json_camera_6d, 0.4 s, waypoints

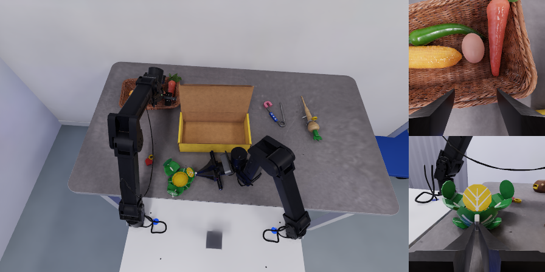R -25 158 970, -98 20 -7, -21 -84 50, 6. L -214 -166 1097, -5 8 100, 99 14 4, 57. Camera 957, 2 -50 -86
{"right": {"position": [-0.025, 0.158, 0.970], "rotation": [-0.042, -0.505, -0.862, -0.211, -0.839, 0.502], "gripper": 0.006}, "left": {"position": [-0.214, -0.166, 1.097], "rotation": [0.131, -0.988, 0.086, 0.990, 0.135, 0.044], "gripper": 0.057}}

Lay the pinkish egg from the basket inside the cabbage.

{"right": {"position": [-0.025, 0.158, 0.970], "rotation": [-0.042, -0.504, -0.863, -0.212, -0.839, 0.501], "gripper": 0.000}, "left": {"position": [-0.212, -0.192, 1.114], "rotation": [0.029, -0.999, 0.027, 0.998, 0.030, 0.046], "gripper": 0.058}}
